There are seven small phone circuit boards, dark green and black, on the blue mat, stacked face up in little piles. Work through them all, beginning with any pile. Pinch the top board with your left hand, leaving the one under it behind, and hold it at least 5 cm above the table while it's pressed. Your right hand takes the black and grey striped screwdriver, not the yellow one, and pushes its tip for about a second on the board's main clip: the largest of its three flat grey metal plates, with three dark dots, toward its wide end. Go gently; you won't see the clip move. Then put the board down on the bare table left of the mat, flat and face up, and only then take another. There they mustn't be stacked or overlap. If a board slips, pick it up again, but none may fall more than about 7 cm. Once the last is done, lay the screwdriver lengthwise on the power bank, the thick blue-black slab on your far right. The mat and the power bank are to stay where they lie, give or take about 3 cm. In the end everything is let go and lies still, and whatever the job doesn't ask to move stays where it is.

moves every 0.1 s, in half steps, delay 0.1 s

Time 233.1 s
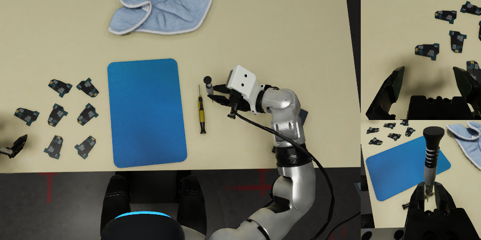C578 R538678296427562530534495594014e575655238 L414703278524570568595498468081e422649210

R566520489513472466490 L504482514508502498500
R567520488514472464490 L503484511507502500500
R567518488512472463490 L499490506
R567518488512470463490 L499490506
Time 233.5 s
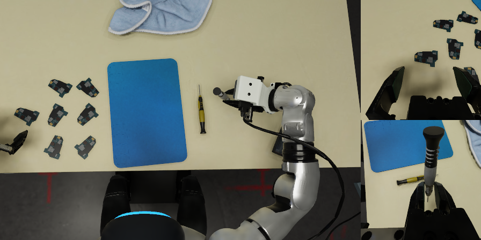C578 R547681294436573522513483598014e575653239 L415701279525567570595498468081e422650210

R567520488511472465490 L501488510
R566524485511470465490e497482505 L501494503
R565524484511470465490e497480505
R563522483511470465490
